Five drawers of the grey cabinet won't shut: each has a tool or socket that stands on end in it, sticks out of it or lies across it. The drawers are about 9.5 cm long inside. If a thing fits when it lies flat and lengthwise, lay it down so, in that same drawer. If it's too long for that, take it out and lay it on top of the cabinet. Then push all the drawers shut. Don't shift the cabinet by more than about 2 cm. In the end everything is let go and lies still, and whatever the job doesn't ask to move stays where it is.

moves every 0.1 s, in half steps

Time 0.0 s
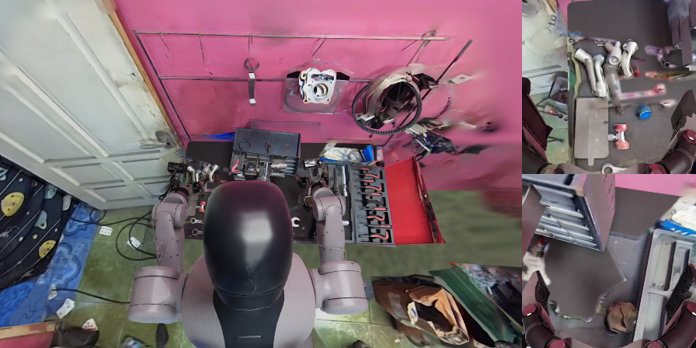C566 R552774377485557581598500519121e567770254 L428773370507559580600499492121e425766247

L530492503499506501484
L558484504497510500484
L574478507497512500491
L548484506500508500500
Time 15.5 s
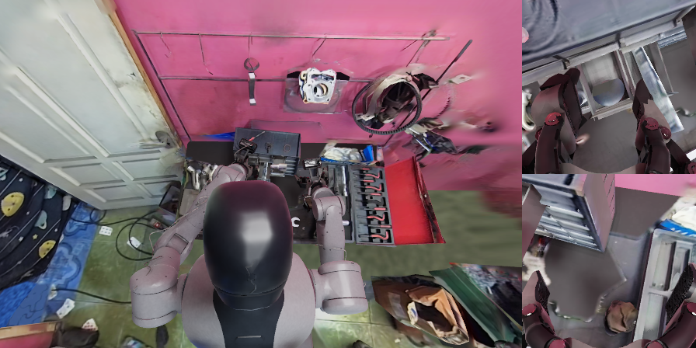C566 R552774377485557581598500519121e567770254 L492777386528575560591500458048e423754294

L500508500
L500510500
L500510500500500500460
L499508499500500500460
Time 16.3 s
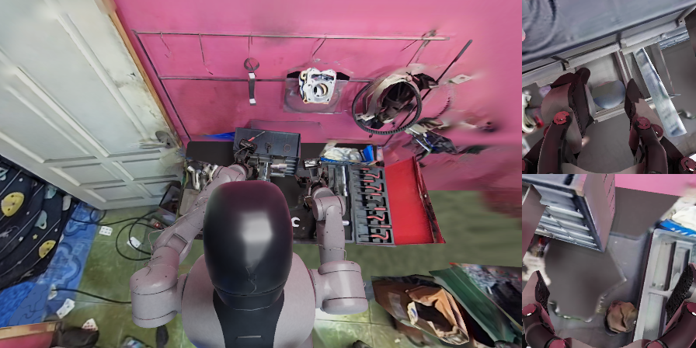C566 R552774377485557581598500519121e567770254 L492778387528574561591500458031e422754294

L499504499
hold
hold
hold
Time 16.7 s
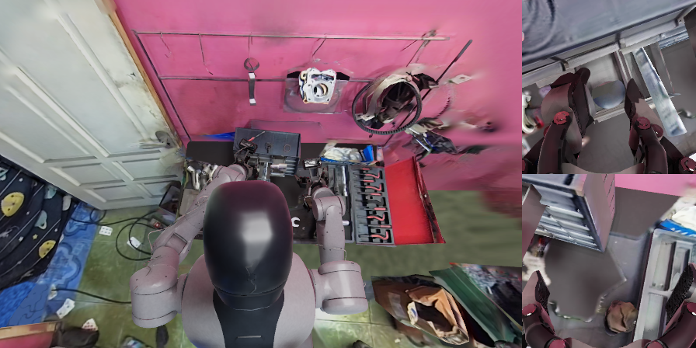C566 R552774377485557581598500519121e567770254 L492778387528574561590500457031e422754294

L497500489
L496498480
L497496473
L497496473
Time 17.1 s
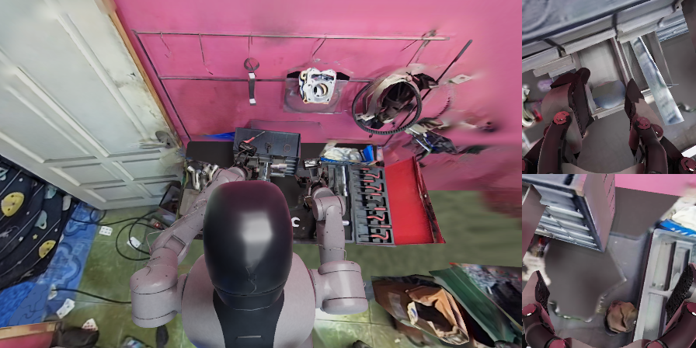C566 R552774377485557581598500519121e567770254 L491778383528575560591500458031e420754292

L499494483
L500494492
L502492504517500496490
L503490511534500495490e474512466
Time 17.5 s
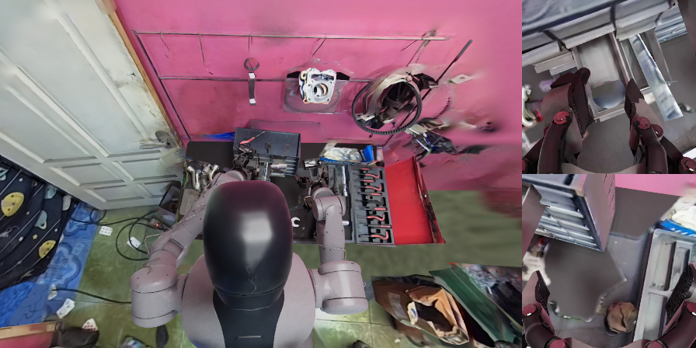C566 R552774377485557581598500519121e567770254 L491777382529570566591502458031e418756289

L503494508538500494490e472514459
L503494508538500494490
L503494508537500495490
L506492508537502495490
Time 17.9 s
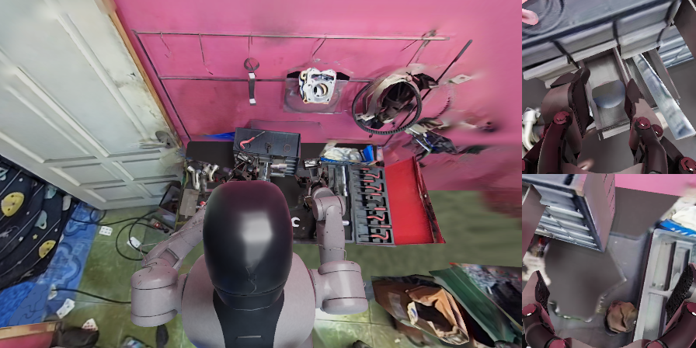C566 R552774377485557581598500519121e567770254 L492776385531548582591510460031e414759280

L505492510538502494490
L502496510537500495490
L500496508537498495490
L502494510539500495490
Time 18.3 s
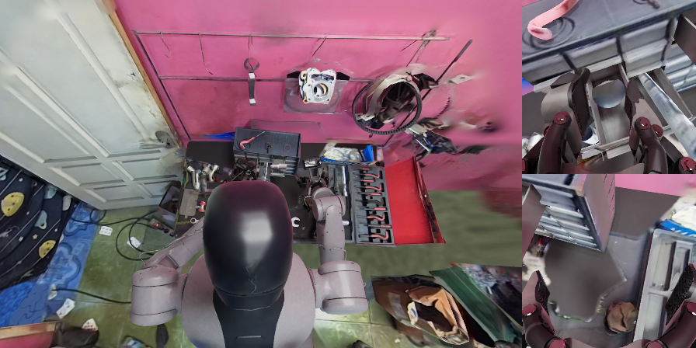C566 R552774377485557581598500519121e567770254 L492775388532522592591518464031e413761275

L503498505521500497522
L503500500506500500522
L503498500500500500518
L501496501
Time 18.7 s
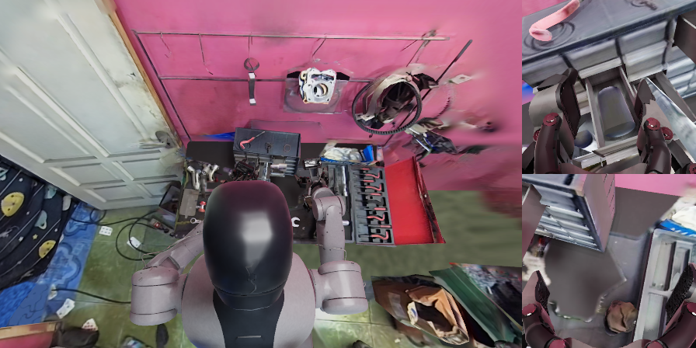C566 R552774377485557581598500519121e567770254 L492776388532517593591519465051e414761273

L501494501
L501492501
L501492501
L501494501
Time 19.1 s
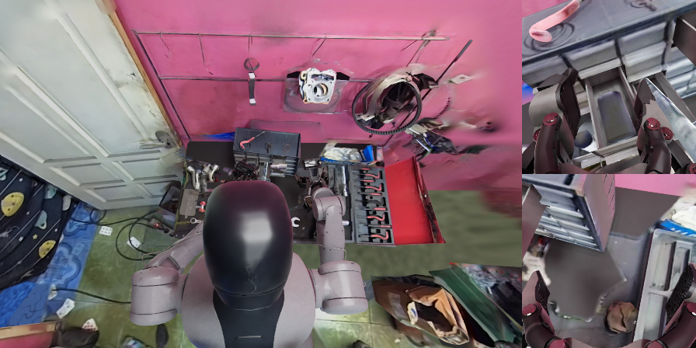C566 R552774377485557581598500519121e567770254 L492776388532517593591519465051e414761273

hold
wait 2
L496494472
L491490441
L496502451
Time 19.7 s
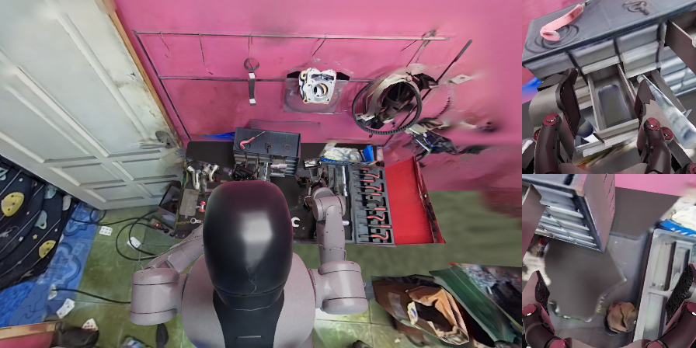C566 R552774377485557581598500519121e567770254 L491773382532516593592519465051e411761269

L497512449488504495470
L492512437478504491470
L491514438478504491481
L495538463480506490482
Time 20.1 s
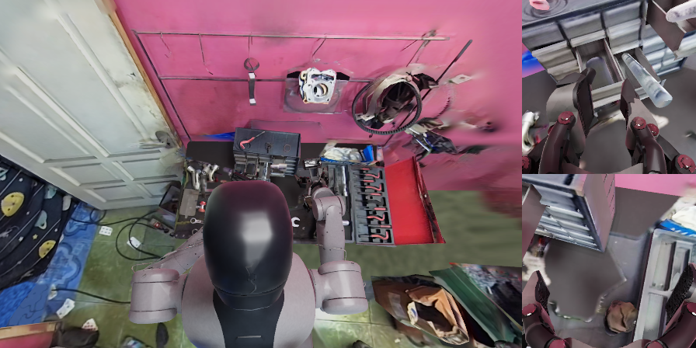C566 R552774377485557581598500519121e567770254 L491776371536526590591509460018e407761263

L496566483477506490485
L493556493484502494492
L496536513490500496495
L502532528491502498500
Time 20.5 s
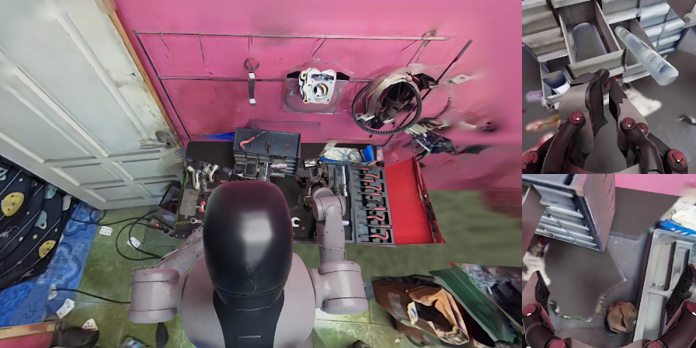C566 R552774377485557581598500519121e567770254 L490786371540534585591501458000e407761263

L504516552
L506504565e536506538
L508496566e536506538
L503498556
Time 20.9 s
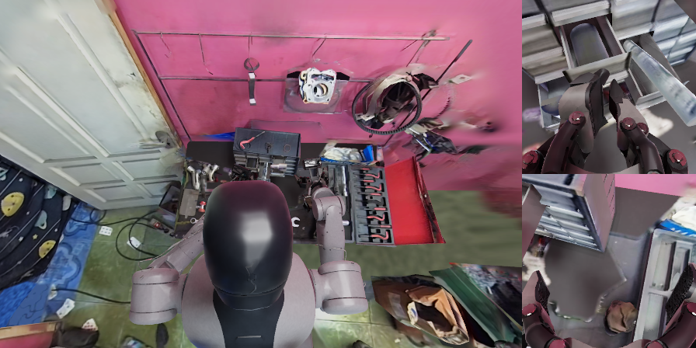C566 R552774377485557581598500519121e567770254 L492787383540535585590500457000e413762269

L503500545
L500500527
L501500523
L501500523
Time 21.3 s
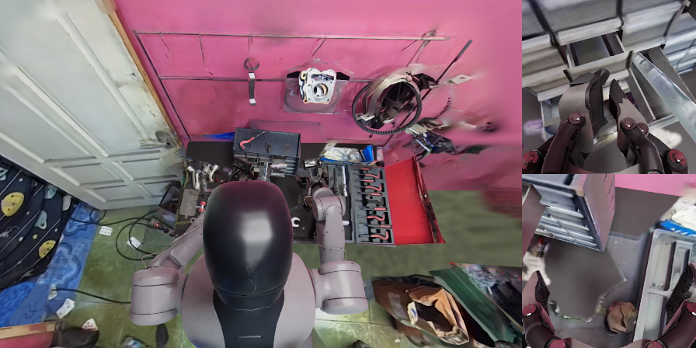C566 R552774377485557581598500519121e567770254 L492787388540535585590500457000e415762274

L501498523
L501500520
L501500517
L501500517
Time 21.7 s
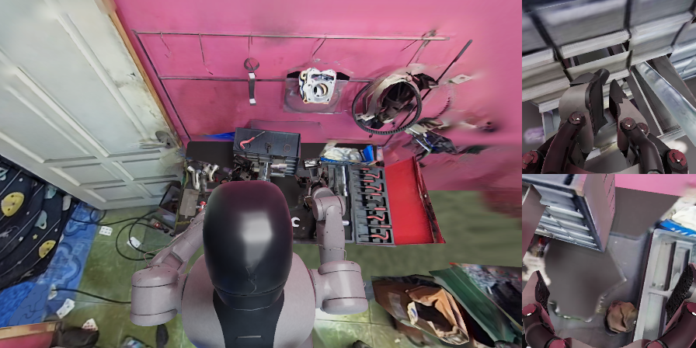C566 R552774377485557581598500519121e567770254 L493787392540535585591500458000e417761277

L501498517
L501498517
L500498508
hold
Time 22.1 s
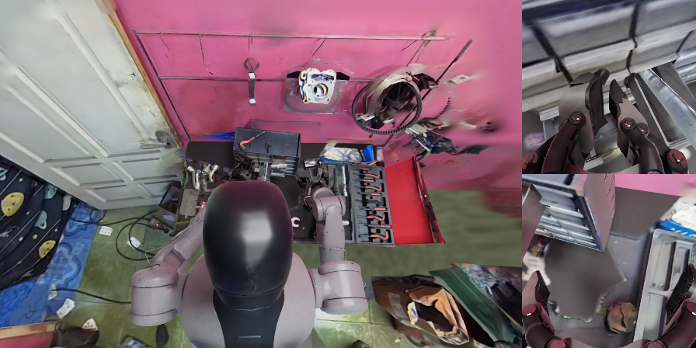C566 R552774377485557581598500519121e567770254 L493787394540535585591500458000e418761278

hold
hold
L493496481499500499514
L488492460497498500506
L475506465485492505510
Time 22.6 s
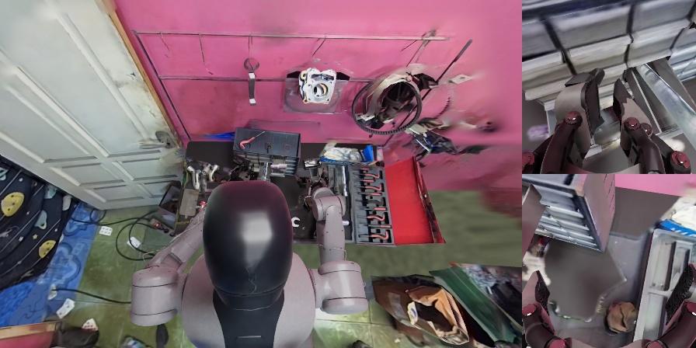C566 R552774377485557581598500519121e567770254 L491786390538537585591499459007e416761276

L469514480474490509506
L466508493474490509518
L463502499475488510513
L479502500486492506507
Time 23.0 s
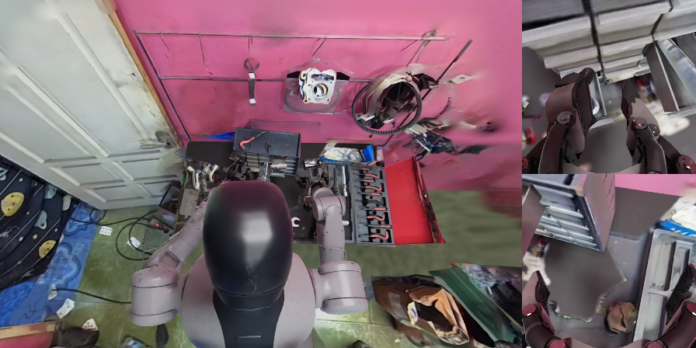C566 R552774377485557581598500519121e567770254 L485789388529554579594498467024e415760278

L483500501489494503513
L479508497483492507512
L477502498483492507507
L489498501492498503500
